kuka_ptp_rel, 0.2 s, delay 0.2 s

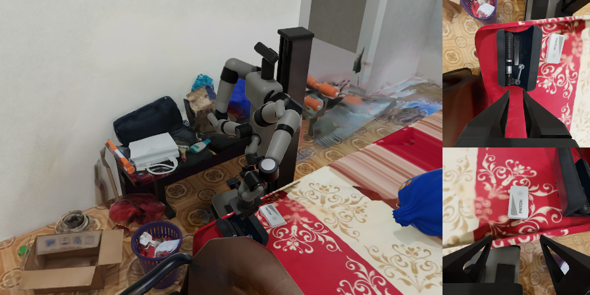R joints -20 -10 -84 -109 27 70 5, 146 311 293, -6 68 -73, 100 9 0, 89. L joints 16 131 -4 -76 53 -39 -83, 329 561 392, -11 -24 -96, -99 -10 14, 24. Camera 763 1490 1386, -29 -77 -56, -94 35 0

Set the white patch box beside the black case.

R: PTP_REL {A1 0.05, A2 -0.41, A3 -0.05, A4 0.71, A5 0.08, A6 -0.32, A7 -0.32}
R: GRIP(90.0)
L: GRIP(23.4)
